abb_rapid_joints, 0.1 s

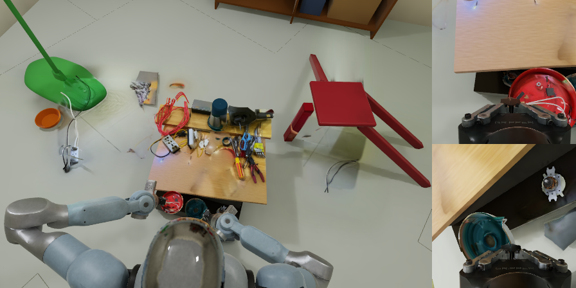R joints -46 55 -33 106 118 10 50, 331 8 179, 32 39 -86, -55 -66 -51, 3. L joints -11 -28 80 -118 -115 15 -52, 380 217 269, 34 -5 -94, -14 -99 0, 2. Camera 2 -42 1514, 49 0 -87, 5 -100 2
T_ROB_R: MoveAbsJ [-45.6,54.9,-32.7,105.7,118.2,9.7,50.3], vmax, fine, tool0;
T_ROB_R: g_MoveTo 2.6;
T_ROB_L: MoveAbsJ [-11.4,-27.9,80.3,-118.4,-115.2,15.4,-51.7], vmax, fine, tool0;
T_ROB_L: g_MoveTo 2.1;

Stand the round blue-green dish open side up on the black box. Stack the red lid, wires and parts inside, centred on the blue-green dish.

T_ROB_R: MoveAbsJ [-46.7,57.3,-31.6,100.9,116.8,7.3,48.3], vmax, fine, tool0;
T_ROB_R: g_MoveTo 0.0;
T_ROB_L: MoveAbsJ [-9.6,-27.4,80.0,-117.3,-113.4,15.6,-50.1], vmax, fine, tool0;
T_ROB_L: g_MoveTo 0.0;
